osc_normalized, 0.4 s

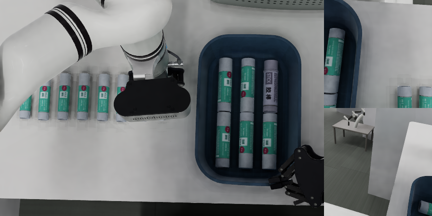R 175 -82 64, -15 81 -57, 95 28 14, 3. L 326 104 34, -11 0 -99, -4 100 0, 18. Camera 140 -2 903, 18 12 -98, 2 -99 -12

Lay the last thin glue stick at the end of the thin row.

[0.000, 0.000, 0.000, 0.000, 0.000, 0.000, 1.00, 0.000, 0.000, -0.055, 0.002, 0.017, -0.076, 1.00]
